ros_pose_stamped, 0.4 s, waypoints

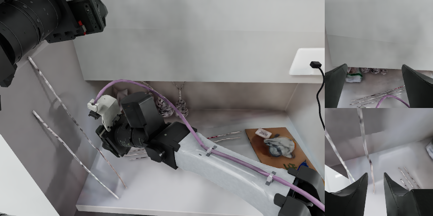R 231 138 254, 40 82 -41, 91 -40 11, 24. L 238 131 602, 99 -12 6, -13 -97 21, 87. Camera -163 -23 720, 76 1 -65, 1 -100 0
right_pose: {position: {x: 0.2305, y: 0.1379, z: 0.2545}, orientation: {x: -0.686, y: -0.483, z: -0.478, w: 0.260}}
right_gripper: {position: 0.0241}
left_pose: {position: {x: 0.2383, y: 0.1312, z: 0.6020}, orientation: {x: 0.684, y: 0.029, z: 0.719, w: 0.121}}
left_gripper: {position: 0.0870}

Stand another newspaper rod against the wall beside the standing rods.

right_pose: {position: {x: 0.2791, y: 0.0511, z: 0.1549}, orientation: {x: -0.689, y: -0.637, z: -0.301, w: 0.167}}
right_gripper: {position: 0.0244}
left_pose: {position: {x: 0.2384, y: 0.1312, z: 0.6017}, orientation: {x: 0.685, y: 0.029, z: 0.718, w: 0.120}}
